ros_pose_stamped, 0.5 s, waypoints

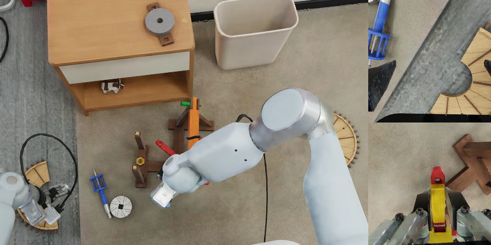R 369 69 119, 16 14 -98, 72 66 21, 18. L 363 420 104, 1 -17 -99, -49 86 -15, 99. Camera 97 64 1443, 33 -6 -94, -18 -98 0
right_pose: {position: {x: 0.3687, y: 0.0686, z: 0.1192}, orientation: {x: 0.403, y: 0.909, z: 0.096, w: 0.044}}
right_gripper: {position: 0.0176}
left_pose: {position: {x: 0.3631, y: 0.4204, z: 0.1039}, orientation: {x: 0.255, y: -0.963, z: 0.083, w: 0.015}}
left_gripper: {position: 0.0994}

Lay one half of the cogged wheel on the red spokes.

right_pose: {position: {x: 0.3692, y: 0.0693, z: 0.1196}, orientation: {x: 0.402, y: 0.910, z: 0.096, w: 0.044}}
right_gripper: {position: 0.0000}
left_pose: {position: {x: 0.4150, y: 0.5401, z: 0.0875}, orientation: {x: 0.054, y: -0.996, z: -0.070, w: 0.002}}
left_gripper: {position: 0.0993}
